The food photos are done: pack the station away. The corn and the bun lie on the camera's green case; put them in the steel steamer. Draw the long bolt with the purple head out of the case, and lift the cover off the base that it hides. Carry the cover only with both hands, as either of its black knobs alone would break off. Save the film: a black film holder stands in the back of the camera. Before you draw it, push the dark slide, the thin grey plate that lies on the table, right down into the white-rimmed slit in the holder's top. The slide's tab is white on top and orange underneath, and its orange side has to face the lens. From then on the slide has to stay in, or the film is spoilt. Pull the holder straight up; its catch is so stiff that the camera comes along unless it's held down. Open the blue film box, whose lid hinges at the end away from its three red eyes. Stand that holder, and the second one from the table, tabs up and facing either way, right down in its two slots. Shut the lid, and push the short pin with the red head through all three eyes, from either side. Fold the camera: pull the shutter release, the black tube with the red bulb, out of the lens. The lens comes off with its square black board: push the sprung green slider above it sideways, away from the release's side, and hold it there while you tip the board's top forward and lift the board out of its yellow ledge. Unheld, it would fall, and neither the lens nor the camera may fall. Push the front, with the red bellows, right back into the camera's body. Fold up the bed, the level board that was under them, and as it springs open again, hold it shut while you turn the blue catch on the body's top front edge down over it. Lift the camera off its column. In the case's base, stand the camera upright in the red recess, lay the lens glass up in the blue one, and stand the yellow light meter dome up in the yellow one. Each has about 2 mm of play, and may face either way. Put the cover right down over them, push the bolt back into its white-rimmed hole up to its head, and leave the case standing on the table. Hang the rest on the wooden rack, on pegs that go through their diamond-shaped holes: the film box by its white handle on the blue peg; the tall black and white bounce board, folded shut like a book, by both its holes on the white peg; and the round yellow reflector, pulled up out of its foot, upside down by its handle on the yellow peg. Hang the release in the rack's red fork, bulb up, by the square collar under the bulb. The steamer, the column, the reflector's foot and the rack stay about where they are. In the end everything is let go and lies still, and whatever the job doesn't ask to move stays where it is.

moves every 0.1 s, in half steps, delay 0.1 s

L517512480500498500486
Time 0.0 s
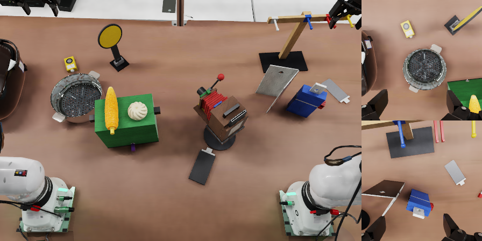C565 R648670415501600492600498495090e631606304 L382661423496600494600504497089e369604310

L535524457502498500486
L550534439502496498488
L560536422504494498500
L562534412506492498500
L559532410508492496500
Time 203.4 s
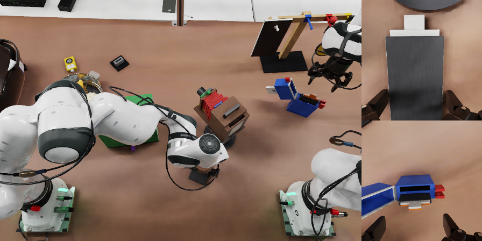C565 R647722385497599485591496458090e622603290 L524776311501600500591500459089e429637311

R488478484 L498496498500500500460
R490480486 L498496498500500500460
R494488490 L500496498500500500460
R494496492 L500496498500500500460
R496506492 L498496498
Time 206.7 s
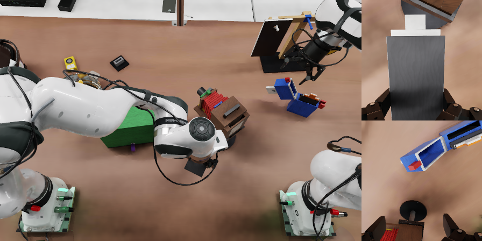C565 R607705388467593483566510426090e619604287 L519739313506600504588497452076e409616306

R426464516484524512500 L472422491494512494490
R416458516482526515500 L472412491492512494490
R432464514484520512500 L478428493492510494490
R430464514484520512500 L478424493494512492490
R426462516484522514500 L476420491494512492490
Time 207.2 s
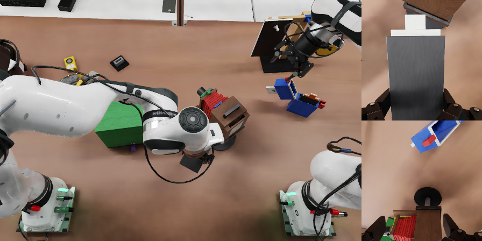C565 R594699390458589484555511417090e618604287 L514725313508600505586495449076e399609301

R416458516482526517500 L476412491494514492490
R434466514484520512500 L480426493494512492490
R432464514484520512500 L478424499494514490490
R424462516484522514500 L476422505494516488490
R414456518484526516500 L472414511496518486490
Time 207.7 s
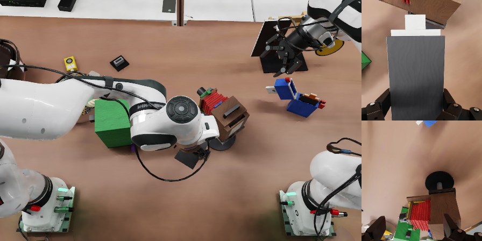C565 R581694391448584486542510410090e618604286 L510711314512599505582493444076e390605295

R432466516486520510500 L478430509496514488490
R432466518486520510500 L475436525498518486490
R427462520486524512500 L473444539497524482490
R415458520486528514500 L472444555499528480490
R434466518488520510500 L479456547497522482490
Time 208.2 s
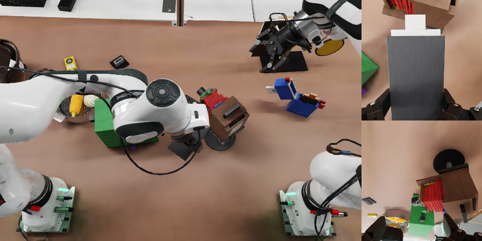C565 R568688393439578488528507404090e617604286 L505699319517598505576490436076e380602289

R432470514488520508500e506500504 L488460554501524478490
R424470516488522510500 L494464562501526474490
R410468517488526512500 L496466576503530472490
R432478512490520508500 L498474560501522476490
R444496508490514506500 L506478566503522478490
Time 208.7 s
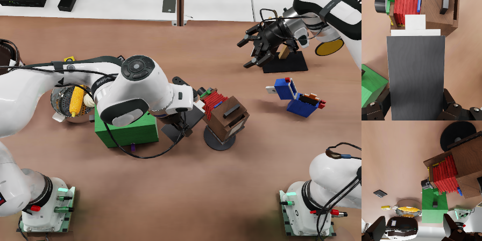C565 R553684396432573494514504401090e616604285 L500694332527596505565486425076e373602287

R448514505492510504500 L514482570505524476490
R444524506492508504500 L520482583507526474490
R452524503492506504500 L518486570505520478490
R466516503492504504500 L524492575505520478490
R482508505492504502500 L534496579505522478490
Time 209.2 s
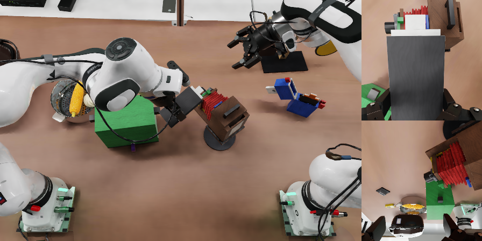C565 R545686396431572496509503400090e616604286 L499692345536593505553484417076e372601288

R490502506494504502500 L543500591507524476490
R490498506494504502500 L540504579505520480490
R490498504494502502500 L550506585505518480490
R490498504494502502500 L561506588507520478490
R490498504 L569504600509522476490
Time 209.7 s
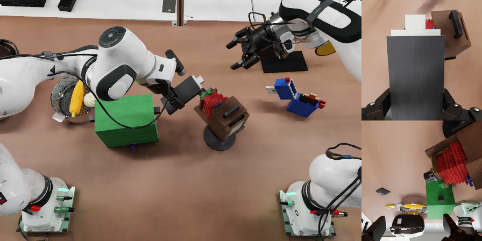C565 R544686396430572496508502400090e616604286 L500692357544590505542485410076e374602292

R492498504 L563504588507518480490
R494494506 L567510590509516480490
R496494506 L575512592511518478490
R498494506 L581514600513520476490
R500496502 L570514586509516482490
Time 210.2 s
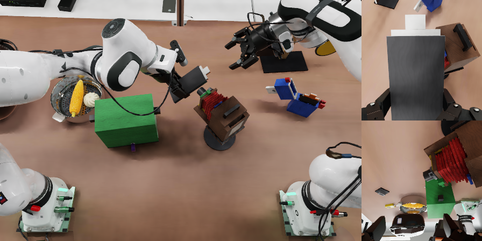C565 R543687396430571495508500400090e617604288 L506694370553585505530487405076e381603299

L575520588511516482490
L581522590513516480490
L587526592515518476490
L576526580513514480490
L572526574513512482490
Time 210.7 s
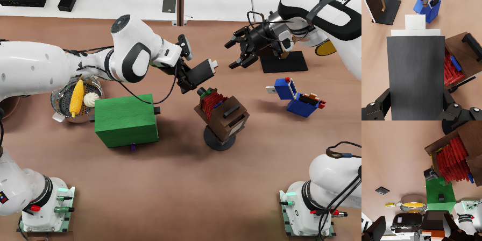C565 R543686397429571495508500400090e617604288 L515699381560580504518492402076e389607307

L568522566511510482490
L564516560509508482490
L558516556510506484490
L552514553510504486490
L547512547508504486490
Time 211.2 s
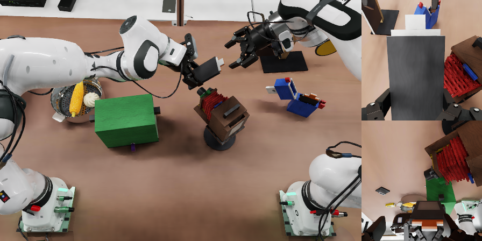C565 R543686397429571495508500400090e617604288 L522703387564576504510496401076e396611314

L543510543508504486490
L539508543506502488490
L537510543506502488490
L537510543506502488490
L535508539506500488490
